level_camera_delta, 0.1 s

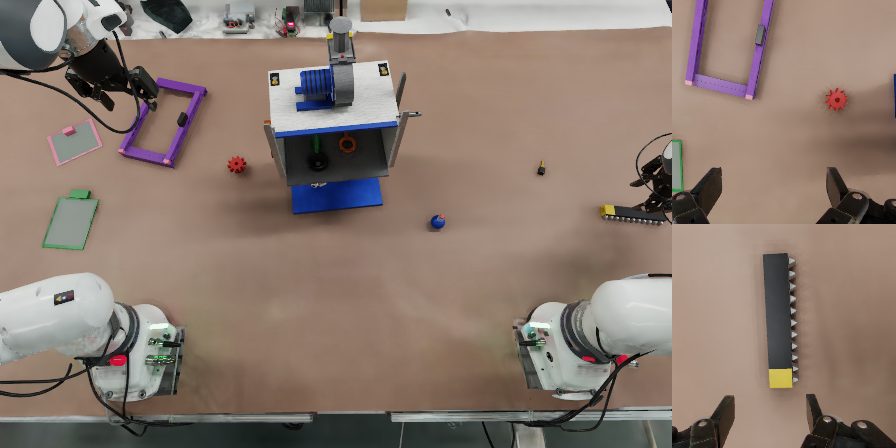R 778 826 381, 0 100 6, -13 6 -99, 60. L -431 601 485, 0 100 0, 100 0 1, 84. Camera 935, -1 94 35, 100 1 0

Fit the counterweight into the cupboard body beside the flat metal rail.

R509523494492498501501 L500500500500500500499
